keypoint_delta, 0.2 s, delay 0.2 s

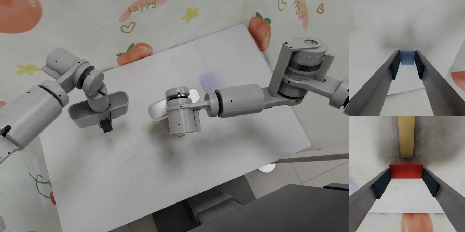R -9 794 213, -5 99 13, -92 0 -39, 58. L -245 747 157, -22 97 -9, -89 -24 -39, 26. Camera 833, 0 97 24, 100 0 0

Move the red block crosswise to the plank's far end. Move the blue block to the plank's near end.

R500515499492499499508500506 L497500500512504504491498496
